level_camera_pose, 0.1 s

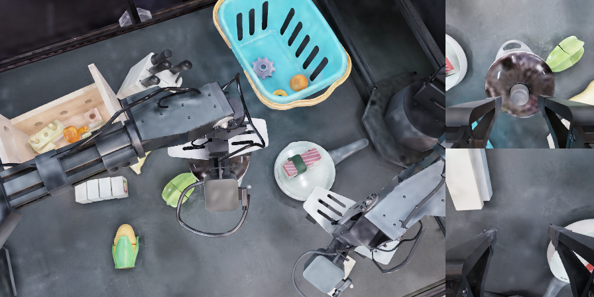R 211 664 45, 0 100 1, -80 0 60, 58. L -3 609 173, 1 100 1, -99 1 -10, 50. Camera 704, 1 96 27, 100 -1 0
R553666261500600501420500560058 L499652293501600501401501490050

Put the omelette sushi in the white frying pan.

R552664261500600500420500560057 L499650293501600501401501490050
